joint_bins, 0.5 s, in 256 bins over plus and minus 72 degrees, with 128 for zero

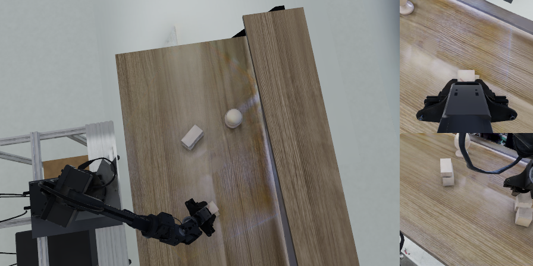R joints -31 5 32 44 43 -89, 309 -104 72, 46 21 -86, 45 -89 2, 28. Camera 293 -71 1045, 3 18 -98, 99 -15 0

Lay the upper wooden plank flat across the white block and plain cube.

126 133 129 131 128 122 91
